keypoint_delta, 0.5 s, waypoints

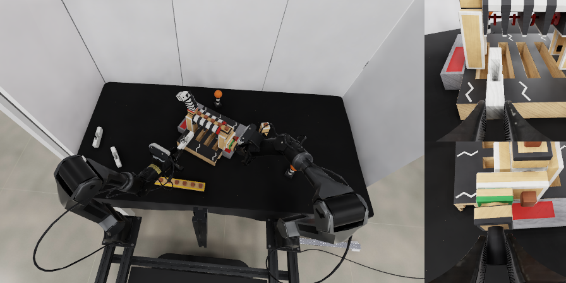R 125 801 425, -53 77 34, 55 1 84, 17. L -121 837 437, 51 34 79, 84 -1 -54, 15. Camera 922, 2 87 50, 100 -2 0

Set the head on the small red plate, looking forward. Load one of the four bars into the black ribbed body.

R500495500508499517489498488 L500500500487501508513501491
